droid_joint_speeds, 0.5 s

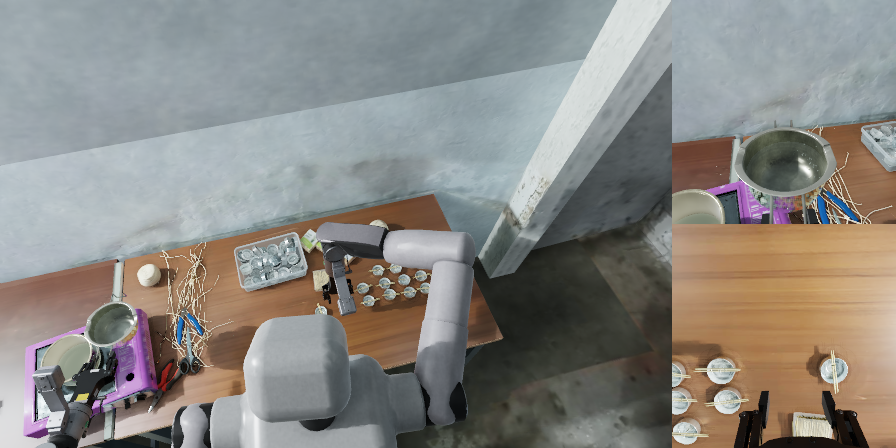R joints 102 21 -122 -87 6 -37 64, 376 -71 111, -14 -2 -99, -11 99 0, 50. L joints 61 16 -75 -120 -45 25 -49, 219 537 257, 91 1 -41, 1 -100 0, 36. Camera -128 -39 1269, 56 -4 -83, -11 -99 -3

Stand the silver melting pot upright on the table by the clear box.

[0.00, 0.00, 0.00, 0.00, 0.00, 0.00, 0.00, 0.28, -0.01, 0.02, 0.44, -0.19, 0.22, -0.27, -0.11, 1.00]
